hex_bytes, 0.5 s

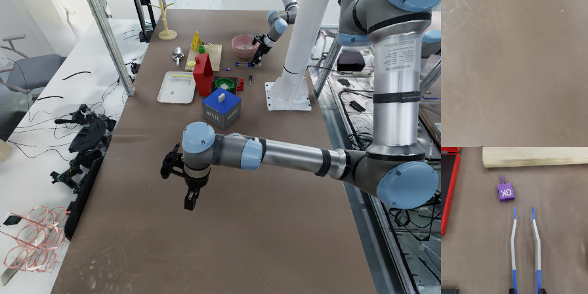R 220 956 1404, -45 89 8, 14 -2 99, 28. L -88 730 323, -11 99 -5, 24 7 97, 87. Camera 1005, 0 81 58, 100 0 0

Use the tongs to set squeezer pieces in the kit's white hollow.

8047FD7FE800800800ADF800800800800800800017
